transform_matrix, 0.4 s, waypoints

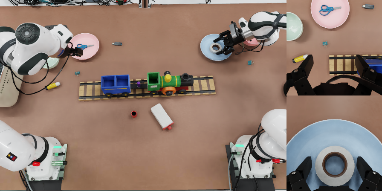R 614 -433 21, -2 70 -71, 100 3 0, 87. L 426 371 245, 38 1 -92, 3 -100 0, 87. Camera -94 16 1035, 36 1 -93, -1 -100 -1
right matrix: -0.022 1.000 -0.016 0.614 0.711 0.027 0.703 -0.433 0.703 0.004 -0.711 0.021; gripper: 0.087
left matrix: 0.924 0.026 0.381 0.426 0.026 -1.000 0.006 0.371 0.381 0.005 -0.925 0.245; gripper: 0.087

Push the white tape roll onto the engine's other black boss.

right matrix: -0.020 1.000 -0.014 0.614 0.712 0.024 0.701 -0.432 0.701 0.004 -0.713 0.017
left gripper: 0.088
